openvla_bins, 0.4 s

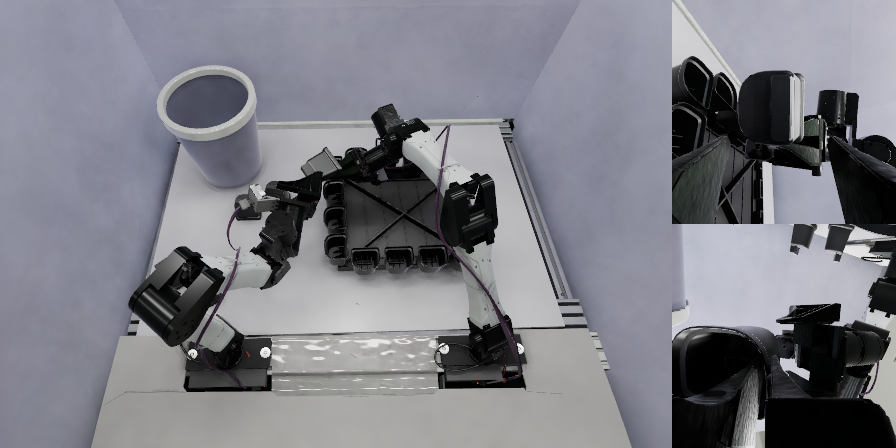R -5 -122 940, -84 42 35, 35 90 -25, 6. L -57 -101 903, 10 -89 45, 28 -41 -87, 76. Camera 960, -1 -49 -87

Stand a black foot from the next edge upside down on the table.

128 128 128 129 129 128 0 128 118 132 128 127 127 224
